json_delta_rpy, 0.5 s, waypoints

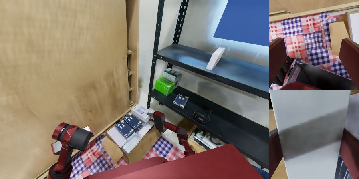R 601 -262 321, 81 48 -34, -30 -18 -94, 53. L 426 216 473, 32 12 -94, 36 -93 0, 59. Base. Head -14 40. Camera 89 -14 1087, 74 -18 -64, -24 -97 0

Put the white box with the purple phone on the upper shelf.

{"right": {"position": {"x": -1.8, "y": -3.2, "z": 10.0}, "rotation": {"roll": 0.1, "pitch": -0.4, "yaw": 0.0}, "grip": 0.14}, "left": {"position": {"x": 0.0, "y": 0.3, "z": -0.1}, "rotation": {"roll": 0.1, "pitch": 0.0, "yaw": -0.1}}, "head": {"pan": 0.3, "tilt": -0.1}}
